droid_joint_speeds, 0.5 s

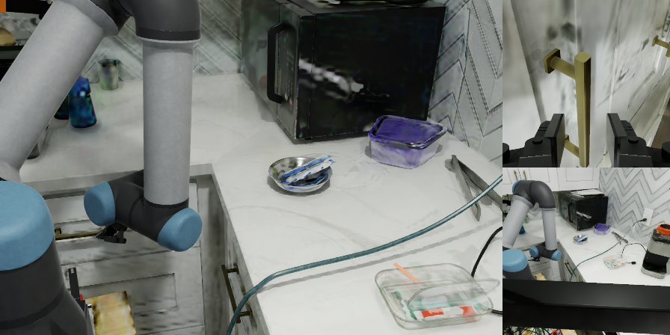R joints -141 -42 139 -179 -43 25, 462 -68 130, 51 54 -68, -80 0 -60, 28. Camera -577 -183 813, 86 -20 -47, -22 -98 0

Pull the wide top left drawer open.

[0.14, 0.19, -0.11, -0.21, 0.01, 0.18, 0.78]
